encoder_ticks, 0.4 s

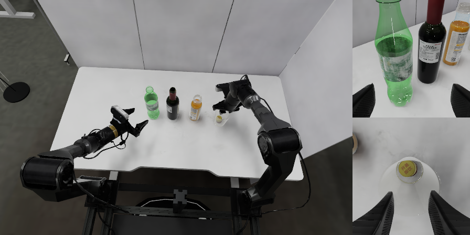R joints 16 108 -80 -3 62 1, 374 -211 125, 11 3 -99, 25 -97 0, 36. L joints -2 77 -16 52 -45 -26, 295 176 165, 72 -58 -37, -63 -78 0, 79. Camera -102 -1 940, 46 2 -89, 7 -100 2
2228,3275,1141,2017,2753,2061,36,2027,2929,1867,2641,1532,1749,79

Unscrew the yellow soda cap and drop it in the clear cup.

2224,3022,1376,2024,2603,2055,35,2027,2929,1867,2641,1532,1749,79
